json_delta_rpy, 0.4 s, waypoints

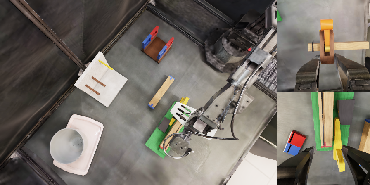R -23 -88 103, 0 0 -100, 100 5 0, 50. L -180 153 126, 1 -6 -100, -99 15 -1, 24. Camera 97 35 766, 12 -14 -98, -77 -64 0

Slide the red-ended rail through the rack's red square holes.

{"right": {"position": {"x": -0.4, "y": 2.0, "z": -43.5}, "rotation": {"roll": 0.3, "pitch": 0.0, "yaw": 0.0}, "grip": 0.79}, "left": {"position": {"x": 0.0, "y": 0.1, "z": 0.0}, "grip": 0.00}}
